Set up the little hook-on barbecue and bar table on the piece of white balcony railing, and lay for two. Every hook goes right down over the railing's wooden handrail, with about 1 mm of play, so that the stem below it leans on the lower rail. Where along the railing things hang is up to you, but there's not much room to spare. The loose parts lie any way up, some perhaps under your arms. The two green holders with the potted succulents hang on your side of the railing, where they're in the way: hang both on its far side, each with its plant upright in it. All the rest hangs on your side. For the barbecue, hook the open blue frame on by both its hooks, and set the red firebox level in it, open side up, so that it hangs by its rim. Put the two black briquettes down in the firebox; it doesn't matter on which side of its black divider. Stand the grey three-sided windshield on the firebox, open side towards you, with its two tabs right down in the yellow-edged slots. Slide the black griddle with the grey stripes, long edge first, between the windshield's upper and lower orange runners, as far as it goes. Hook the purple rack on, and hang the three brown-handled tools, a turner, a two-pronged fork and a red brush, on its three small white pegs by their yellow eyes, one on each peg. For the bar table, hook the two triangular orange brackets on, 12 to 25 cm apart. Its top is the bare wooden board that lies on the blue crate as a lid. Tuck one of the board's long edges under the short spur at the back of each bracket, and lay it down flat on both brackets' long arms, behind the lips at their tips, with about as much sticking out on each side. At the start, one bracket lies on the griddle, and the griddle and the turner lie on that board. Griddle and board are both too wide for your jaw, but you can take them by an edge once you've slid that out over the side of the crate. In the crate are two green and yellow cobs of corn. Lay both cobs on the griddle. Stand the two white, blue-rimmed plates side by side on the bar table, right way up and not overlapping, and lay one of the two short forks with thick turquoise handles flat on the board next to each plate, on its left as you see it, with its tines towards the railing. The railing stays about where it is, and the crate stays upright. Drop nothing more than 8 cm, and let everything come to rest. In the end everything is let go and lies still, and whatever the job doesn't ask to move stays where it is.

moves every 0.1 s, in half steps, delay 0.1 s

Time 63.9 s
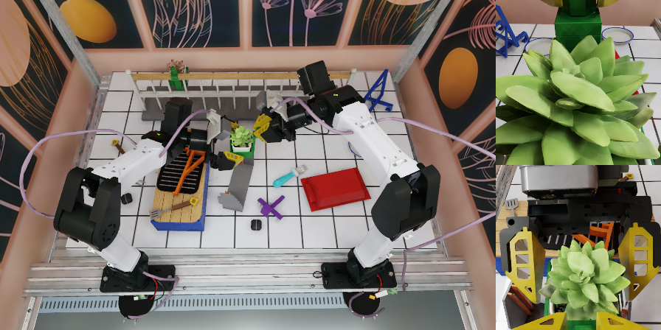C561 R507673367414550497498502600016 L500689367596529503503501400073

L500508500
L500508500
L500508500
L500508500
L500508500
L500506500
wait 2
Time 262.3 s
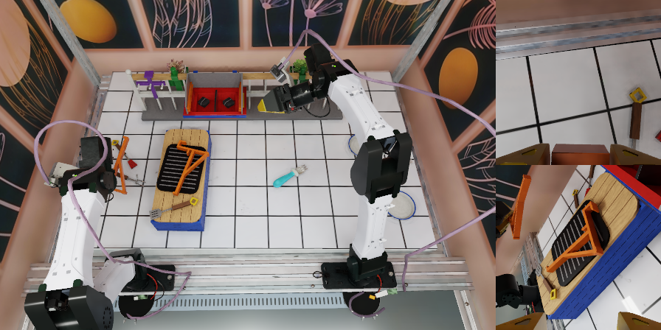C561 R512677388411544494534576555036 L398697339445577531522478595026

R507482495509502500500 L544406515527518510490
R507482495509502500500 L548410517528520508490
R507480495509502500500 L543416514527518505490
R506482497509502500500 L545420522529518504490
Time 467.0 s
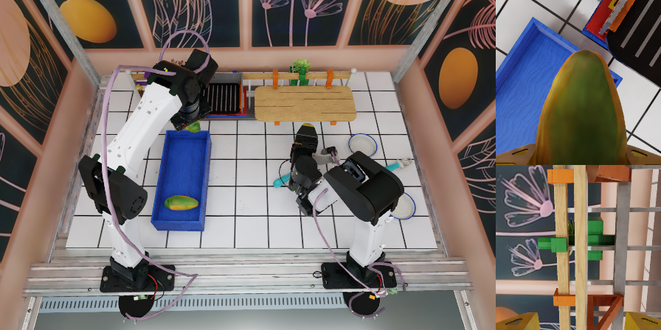C561 R546702391518496598501600504044 L462681385485592537586493551034

L538466573523552503490
L540466574522554501504
L540466574523552499500
L543464573523552499500
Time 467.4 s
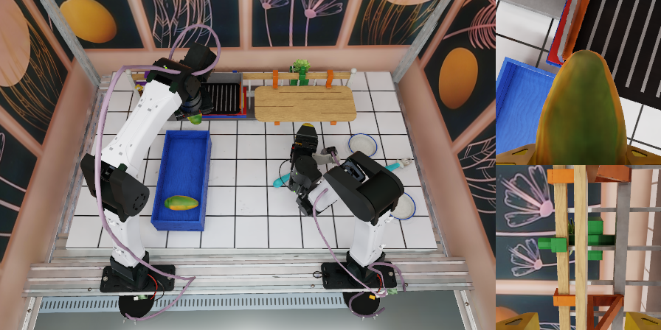C561 R546702391518496598501600504044 L464679392490589545596496528034

L542470575523546499490
L539474575523542499490
L531488569520530497504
L525494563518520496500
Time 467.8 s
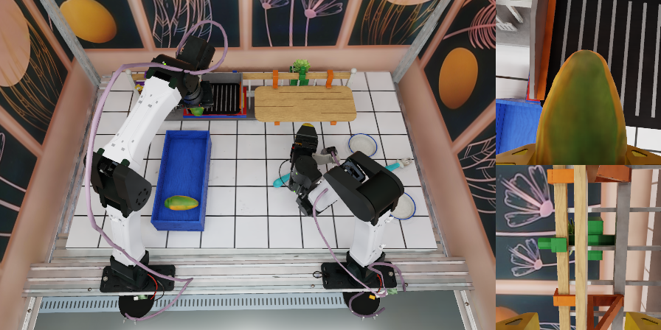C561 R546702391518496598501600504044 L466679398496587549599499510034

L523494555516514495500
L523492551515510492490
L523486542514508491490
L520486538515506490504
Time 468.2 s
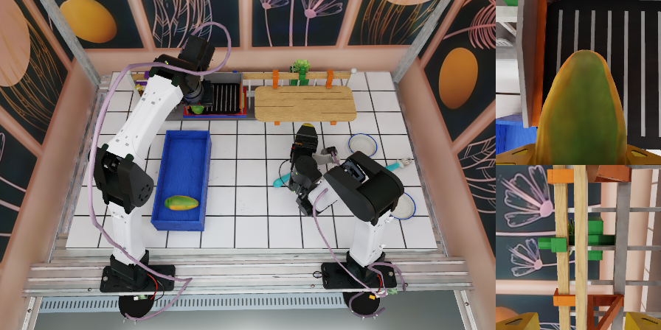C561 R546702391518496598501600504044 L466682403496587550600502503034

L520486538515504490500
L519490537513502489500
L519496537510502490490
L520498535509502491490
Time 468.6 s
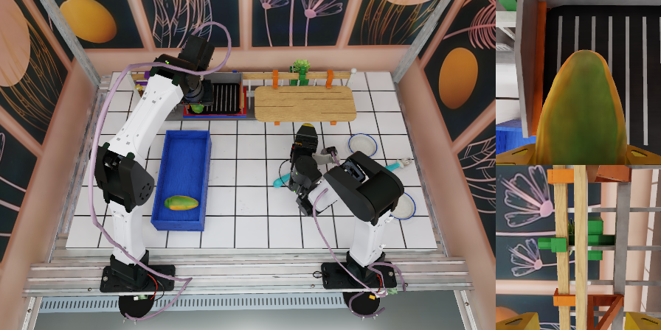C561 R546702391518496598501600504044 L466683404496586550600503503034

L521492534512502490504
L522482530513502489500
L521476529516502488500
L521476529516502488490
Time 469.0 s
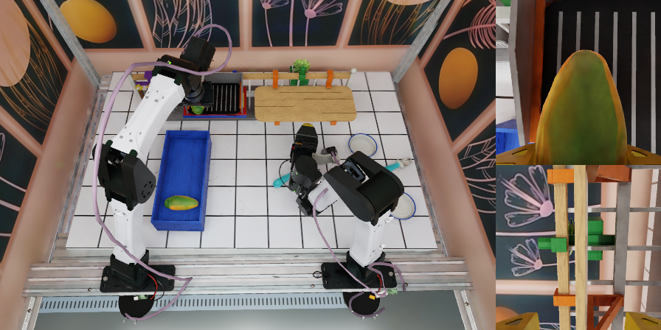C561 R546702391518496598501600504044 L466685405495587548600504503034

L521476529515502490490
L519478524512502490504
L515482519509502491500
L510492512506502494490
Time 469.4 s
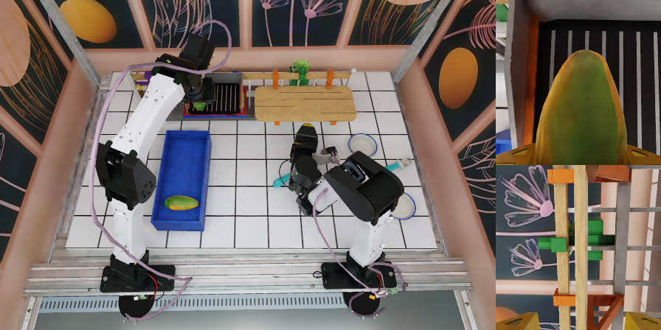C561 R546702391518496598501600504044 L467683408498585553600500502034

L504502505
L502504501500500500504
L498506499
L497506496
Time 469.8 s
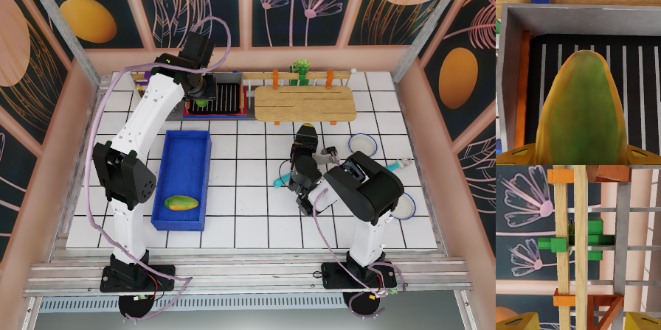C561 R546702391518496598501600504044 L469681409501584555600498502034

L497506496497500501490
L497506496
L497506496497500501504
L497506496
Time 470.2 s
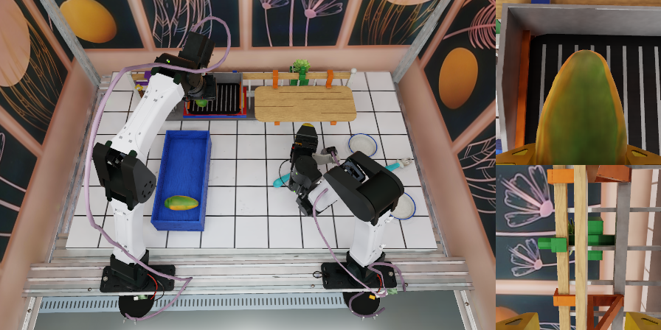C561 R546702391518496598501600504044 L469681409501584555600498502034

L497506496
L497506496497500501490
L499506497
L499506497497500501504
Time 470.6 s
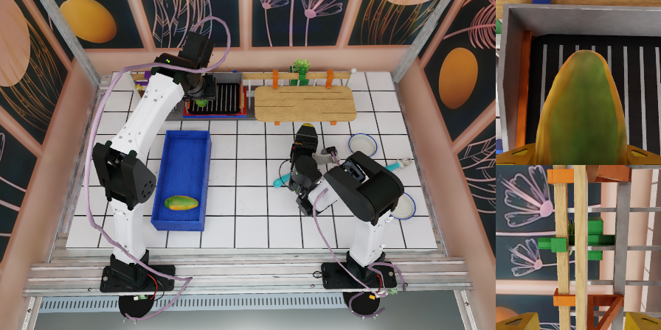C561 R546702391518496598501600504044 L468681409501584555600498502034

L499506497
L499506497
L499506497497500501490
L499506497
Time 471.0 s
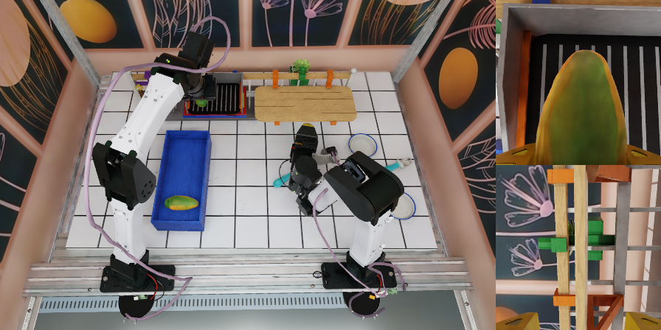C561 R546702391518496598501600504044 L469681409501584555600498502034

L499504497499500502504
L499502497
hold
L499496497500500500490
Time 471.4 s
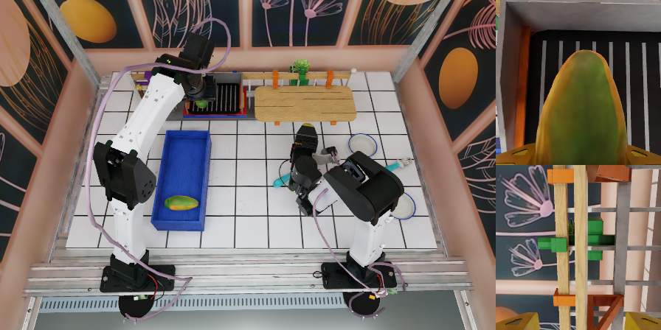C561 R546702391518496598501600504044 L468683409501584554600498502034

hold
L500502500500500500504
L499506502
L500516504
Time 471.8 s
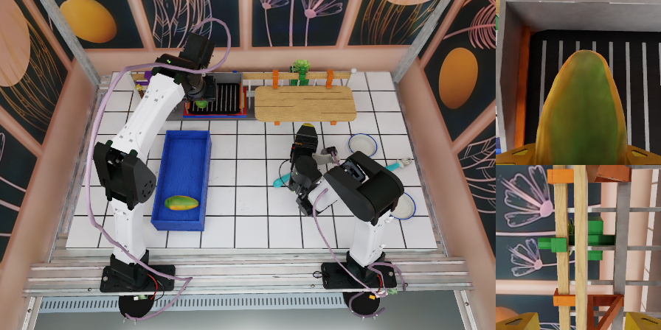C561 R546702391518496598501600504044 L468683409500584554600498502034

L499522506502498501490
L502512510
L503502515508498498504
L503494520512498495500
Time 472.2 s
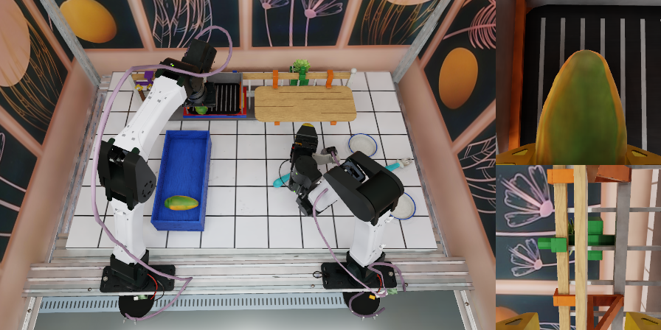C561 R546702391518496598501600504044 L468688407499587550600500502034

L503500520512498495500
L502496517511498497490
L502488517514496496490
L502490517512496495504
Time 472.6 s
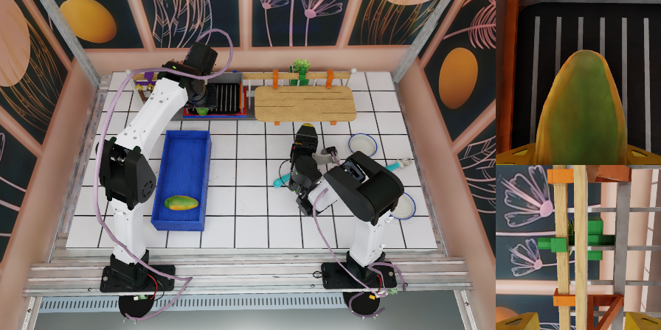C561 R546702391518496598501600504044 L468691409499587550600500502034

L501494514511496497500
L499492511508496498500
L496492507507498499490
L495492504505496498490
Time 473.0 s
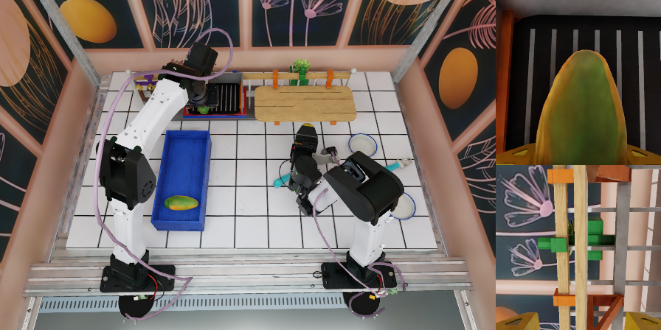C561 R546702391518496598501600504044 L469691410500585552600499502034

L495492504505496498504
L496492503
L496492503
L496492503504498500490
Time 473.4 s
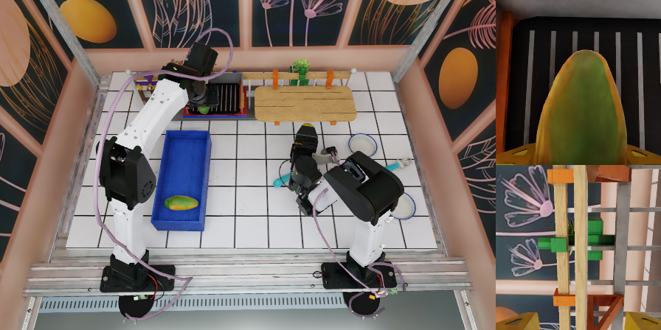C561 R546702391518496598501600504044 L469691410500585553600499502034

L495494502
L495492502503498499504
L496494500
L496494500
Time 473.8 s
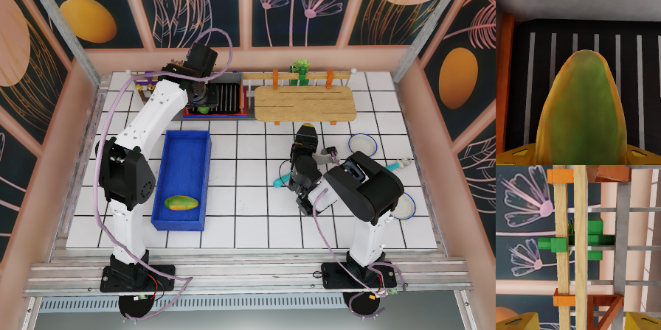C561 R546702391518496598501600504044 L469691411500584554600498502034

L496494500502498501490
L497494501
L497494501502500501504
L498494499
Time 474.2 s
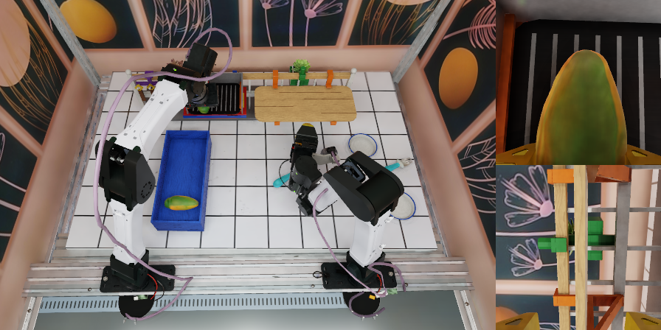C561 R546702391518496598501600504044 L469691411500584554600498503034

L498494499
L498494499500500500490
L498494499
L498494499500500500504
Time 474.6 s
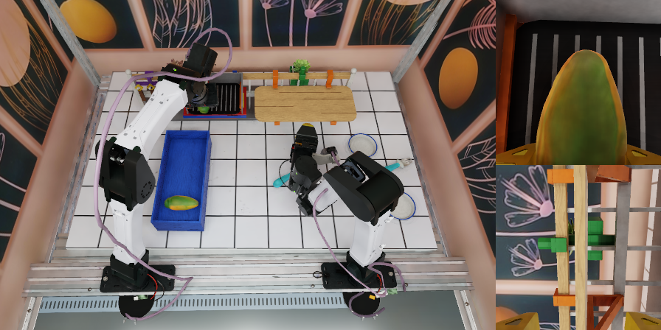C561 R546702391518496598501600504044 L469691411500584554600498503034

L498494499
L499494497
L501496498500500500490
L501496498
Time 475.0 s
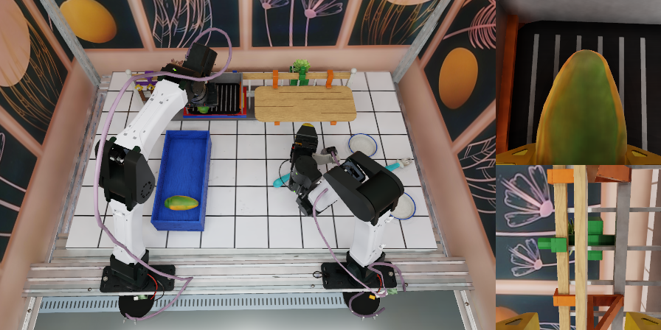C561 R546702391518496598501600504044 L468691411500584554600498503034

L501496498500500500504
L501496498
L501496498500500500524
L501496498500500500523
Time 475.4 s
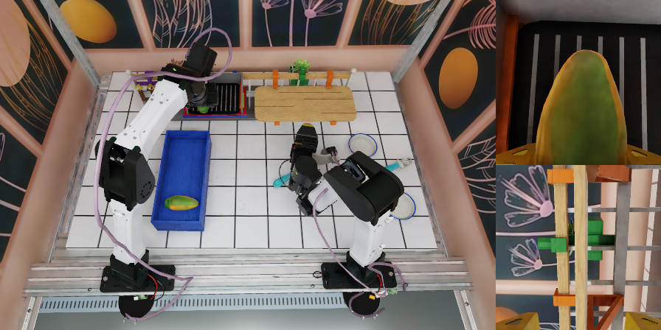C561 R546702391518496598501600504044 L468691411499584554600498503038

L501496498500500500515
L504494502
L505492503
L505492503
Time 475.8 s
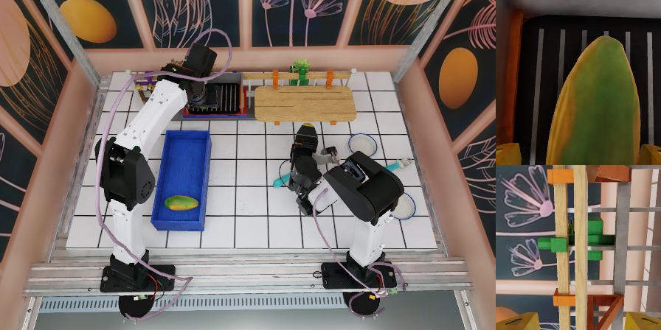C561 R546702391518496598501600504044 L468692410498585553600499504056

L505494503
L505496503
L504496502
L504496502
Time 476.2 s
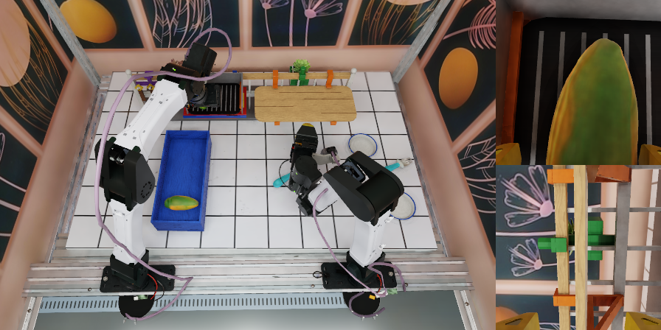C561 R546702391518496598501600504044 L468691410499584554600499504056

L504498502
L504498502
L504498502
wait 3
L501492494
L499482486497502501500
L501466478
L503452470
L503452461
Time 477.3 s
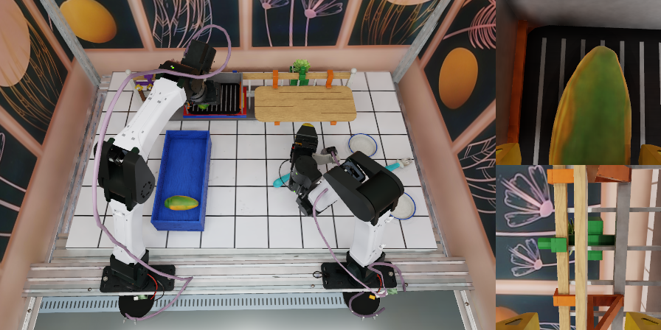C561 R546702391518496598501600504044 L468687410499584555600498504056

L506456451494504503500
L502456446493508505500
L499456447493510505500
L492454439488520505508
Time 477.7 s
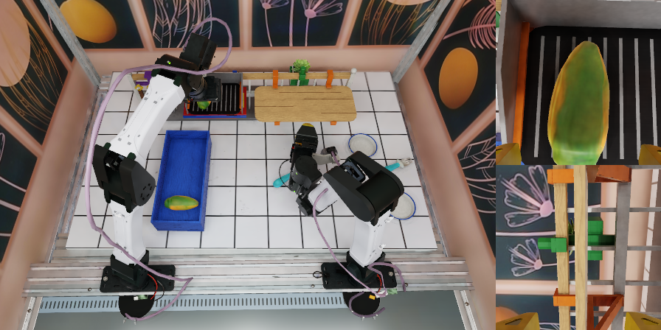C561 R546702391518496598501600504044 L469679406500584555600498502056

L490456434484530505508
L483454421481542506500
L476456414479550509500
L471454410481554510500
